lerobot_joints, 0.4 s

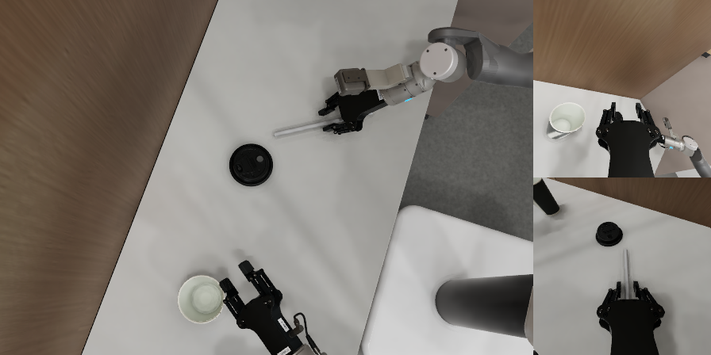R joints 10 41 -15 -102 29 48 19, 503 -223 27, 64 39 -67, 52 -86 0, 28. L joints -12 19 1 -104 -68 39 -2, 566 133 228, 80 -59 -6, -41 -63 66, 47. Camera 517 133 1058, 6 -19 -98, -95 -30 0
{"right_j1.pos": 9.7, "right_j2.pos": 41.5, "right_j3.pos": -15.1, "right_j4.pos": -101.7, "right_j5.pos": 29.4, "right_j6.pos": 48.3, "right_j7.pos": 18.8, "right_grip.pos": 39, "left_j1.pos": -12.0, "left_j2.pos": 18.8, "left_j3.pos": 1.5, "left_j4.pos": -104.2, "left_j5.pos": -67.7, "left_j6.pos": 39.2, "left_j7.pos": -2.4, "left_grip.pos": 65}

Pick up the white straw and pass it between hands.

{"right_j1.pos": 10.9, "right_j2.pos": 41.1, "right_j3.pos": -17.2, "right_j4.pos": -99.7, "right_j5.pos": 29.9, "right_j6.pos": 46.8, "right_j7.pos": 17.9, "right_grip.pos": 38, "left_j1.pos": -12.0, "left_j2.pos": 18.8, "left_j3.pos": 1.5, "left_j4.pos": -104.2, "left_j5.pos": -67.7, "left_j6.pos": 39.2, "left_j7.pos": -2.4, "left_grip.pos": 64}
